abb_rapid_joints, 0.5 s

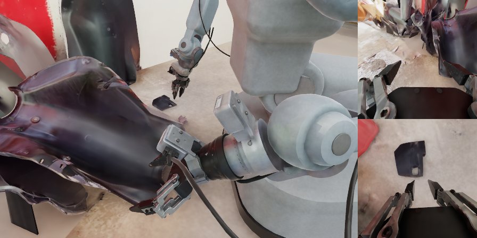R joints -38 11 -62 97 137 15 29, 212 -510 69, 18 -22 -96, -78 -62 0, 36. L joints 116 -75 -72 -135 -21 32 37, 304 331 376, 79 -22 -57, -26 -97 1, 101. Camera 246 652 750, -3 -82 -58, -100 4 0
T_ROB_R: MoveAbsJ [-37.6,11.2,-61.8,96.7,137.2,15.3,28.5], vmax, fine, tool0;
T_ROB_R: g_MoveTo 36.2;
T_ROB_L: MoveAbsJ [116.3,-74.9,-72.0,-135.4,-20.8,32.2,37.2], vmax, fine, tool0;
T_ROB_L: g_MoveTo 101.4;

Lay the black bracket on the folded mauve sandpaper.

T_ROB_R: MoveAbsJ [-37.7,11.1,-60.8,95.3,139.9,14.1,28.1], vmax, fine, tool0;
T_ROB_R: g_MoveTo 36.0;
